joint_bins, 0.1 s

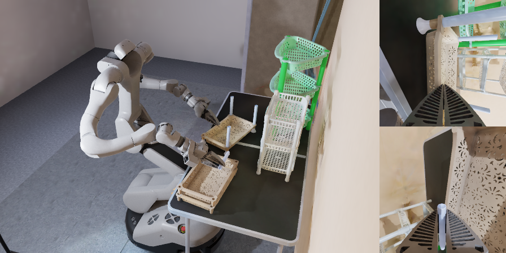R joints -90 -55 -11 -132 147 27 -43, 590 -198 138, 77 27 -57, -59 -3 -81, 16. L joints 127 14 -26 -121 -115 36 16, 438 269 58, 87 -34 -36, 35 -11 93, 0. Camera 886 -1462 1253, -28 77 -56, 94 34 0

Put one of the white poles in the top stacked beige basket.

129 127 129 129 133 133 126 0 128 128 128 128 128 128 128 0
